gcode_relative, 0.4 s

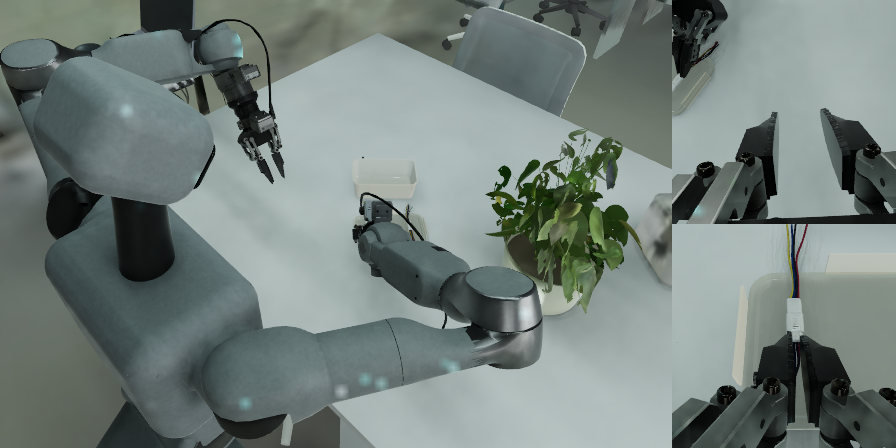R 553 90 25, 49 55 -67, 75 -67 0, 8. L 395 237 203, -4 -57 -82, -100 8 -1, 25. Camera -144 -518 999, 48 50 -72, 72 -69 0

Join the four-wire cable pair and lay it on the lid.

T1 G91 G1 X0.0 Y0.0 Z-3.0 A0.0 B0.0 C0.0 S0.0
T2 G91 G1 X-0.2 Y0.1 Z-0.4 A0.0 B0.0 C0.0 S26.4
